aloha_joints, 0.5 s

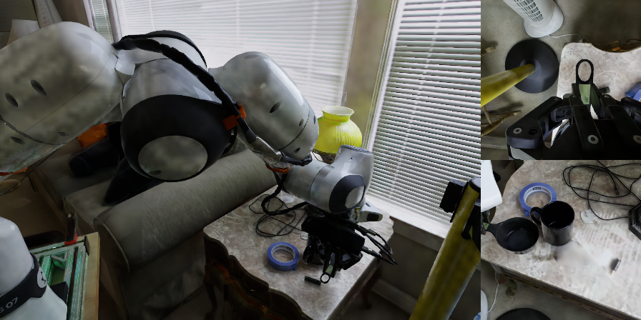R joints -25 61 26 -83 -37 130 -10, 674 -66 126, -9 -8 -99, -43 90 -4, 19. Camera 241 -444 717, 36 82 -45, 91 -41 0
[-0.440, 1.072, 0.458, -1.443, -0.654, 2.268, -0.166, 0.22]

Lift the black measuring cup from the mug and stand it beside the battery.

[-0.426, 1.214, 0.468, -1.305, -0.644, 2.231, -0.267, 0.00]
